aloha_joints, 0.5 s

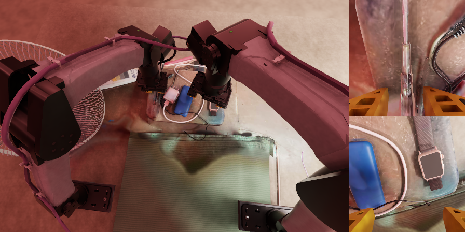R joints 35 124 109 -75 0 51, 344 -71 85, -1 -1 -100, -28 -96 1, 64. L joints -27 132 104 -63 0 -29, 392 114 12, -1 1 -100, 3 -100 -1, 30. Camera 153 1 544, 26 5 -96, 11 -99 -3
[-0.465, 2.299, 1.820, -1.098, -0.003, -0.498, 0.32, 0.605, 2.169, 1.896, -1.305, 0.001, 0.890, 0.68]

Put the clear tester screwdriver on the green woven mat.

[-0.465, 2.299, 1.820, -1.099, -0.003, -0.498, 0.20, 0.605, 2.169, 1.896, -1.305, 0.001, 0.891, 0.69]
